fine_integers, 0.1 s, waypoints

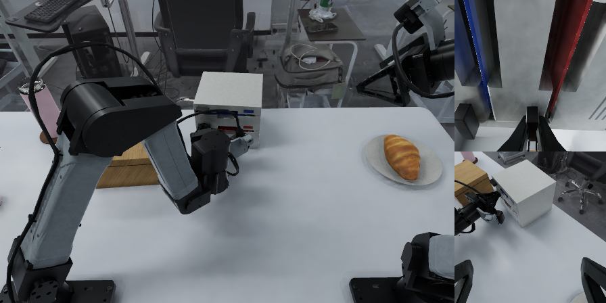R 275 -256 288, 55 63 -55, 75 -66 -2, 97. L 385 65 76, 98 17 -6, -5 -9 -99, 9. Camera -178 0 563, 70 1 -71, 0 -100 -2
27533,-25578,28759,-22436,-10013,-12006,9658,38506,6458,7646,-13901,10749,-11165,924

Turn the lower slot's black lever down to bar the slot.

27541,-25555,28821,-22414,-10054,-12010,9672,38353,6150,7256,-20366,6868,-15813,0
